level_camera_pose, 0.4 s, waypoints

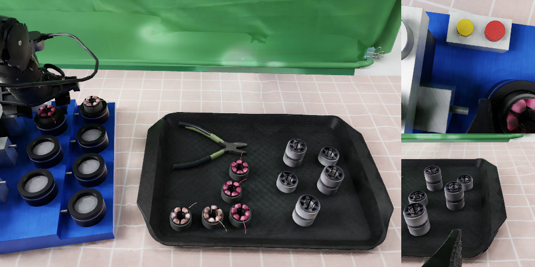R 322 383 158, -2 31 95, 100 0 2, 100. L -277 428 459, -11 91 40, 96 -1 28, 55. Camera 521, 2 73 68, 100 -2 0
R580596289498531595600500502100 L431607365489591540596499528055

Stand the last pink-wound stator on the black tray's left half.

L431609365488591540596500528056
